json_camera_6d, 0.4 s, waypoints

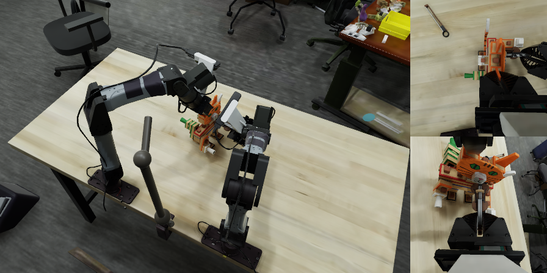R 109 -34 1229, -37 -17 91, 52 -85 6, 11. L -4 -100 1181, 31 22 92, 79 49 -38, 5. Camera 1064, 0 -63 -78
{"right": {"position": [0.109, -0.034, 1.229], "rotation": [-0.770, -0.497, -0.400, 0.520, -0.852, 0.055], "gripper": 0.011}, "left": {"position": [-0.004, -0.100, 1.181], "rotation": [0.538, -0.843, 0.026, 0.785, 0.489, -0.380], "gripper": 0.005}}

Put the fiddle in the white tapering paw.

{"right": {"position": [0.109, -0.034, 1.229], "rotation": [-0.770, -0.497, -0.401, 0.521, -0.852, 0.056], "gripper": 0.000}, "left": {"position": [-0.009, -0.083, 1.189], "rotation": [0.570, -0.818, 0.076, 0.785, 0.514, -0.347], "gripper": 0.000}}
